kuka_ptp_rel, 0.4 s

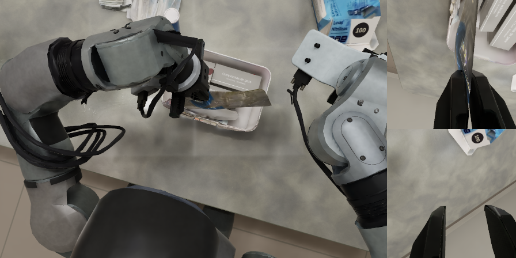R joints -155 -62 121 -6 39 61 60, 343 -195 289, 47 -29 -84, 84 -17 52, 30. L joints -120 49 -65 1 106 -87 46, 251 14 225, -4 -43 -90, 96 24 -15, 3. Camera 157 4 695, 7 2 -100, 31 -95 0

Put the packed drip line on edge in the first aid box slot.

R: GRIP(29.8)
L: PTP_REL {A1 -8.03, A2 -5.40, A3 -12.43, A4 1.13, A5 1.60, A6 4.69, A7 3.13}
L: GRIP(0.0)
